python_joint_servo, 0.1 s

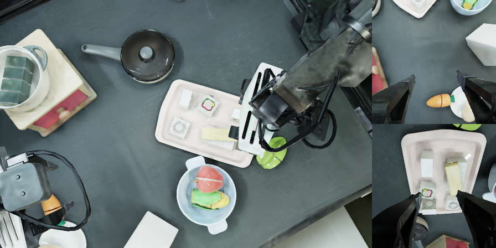R joints 14 -3 31 -9 58 -114, -54 -144 102, 10 9 -99, -70 72 -1, 48. L joints -6 -35 49 2 43 -3, -21 193 179, -4 -53 -84, -100 8 0, 59. Camera -113 7 723, 15 -8 -98, -48 -88 0
right.servo_j([0.247, -0.044, 0.535, -0.150, 1.007, -1.998])
right.gripper.move(0.048)
left.servo_j([-0.111, -0.615, 0.850, 0.041, 0.756, -0.052])
left.gripper.move(0.059)

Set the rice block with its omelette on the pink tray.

right.servo_j([0.265, -0.172, 0.644, -0.147, 1.020, -1.986])
